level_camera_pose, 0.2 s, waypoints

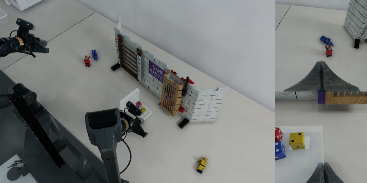R 6 991 589, 55 64 53, 70 0 -72, 2. L -407 721 816, 39 58 72, 88 1 -48, 0. Camera 1010, -1 79 61, 100 1 0
R501748397555564553570500428002 L398680454539558572588501452000

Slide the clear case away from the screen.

R501748395555565552568500427000 L398680454539558571588500452000
